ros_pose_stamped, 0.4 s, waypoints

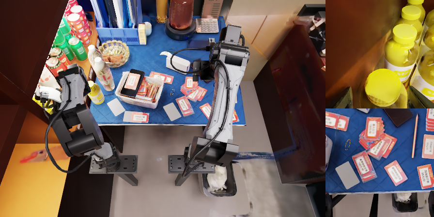R 268 -222 298, 45 0 -89, -2 -100 -1, 98. L 161 404 203, -35 83 -43, 93 37 -4, 56. Camera -174 -39 869, 47 -1 -88, 0 -100 1
right_pose: {position: {x: 0.2684, y: -0.2215, z: 0.2982}, orientation: {x: -0.973, y: 0.008, z: -0.231, w: 0.001}}
right_gripper: {position: 0.0982}
left_pose: {position: {x: 0.1608, y: 0.4040, z: 0.2030}, orientation: {x: -0.483, y: -0.695, z: -0.284, w: 0.450}}
left_gripper: {position: 0.0558}

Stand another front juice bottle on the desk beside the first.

right_pose: {position: {x: 0.2683, y: -0.2214, z: 0.2982}, orientation: {x: -0.973, y: 0.008, z: -0.231, w: 0.002}}
left_pose: {position: {x: 0.1613, y: 0.4205, z: 0.1932}, orientation: {x: -0.483, y: -0.694, z: -0.299, w: 0.442}}
left_gripper: {position: 0.0544}
